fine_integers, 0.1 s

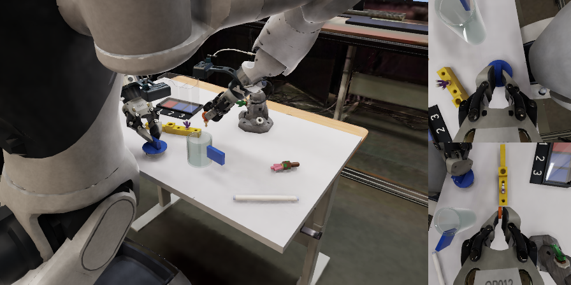R 384 -28 71, -28 62 -73, 94 35 -7, 5. L 236 38 44, -11 -66 -74, -99 17 0, 12. Camera -253 -539 490, 67 52 -53, 61 -79 0
38409,-2757,7050,-14265,-19928,-4807,532,23644,3830,4401,16182,-19217,6223,1249

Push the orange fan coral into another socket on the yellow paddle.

38341,-2174,7038,-14272,-19937,-4813,0,23634,3819,4401,16161,-19229,6210,0
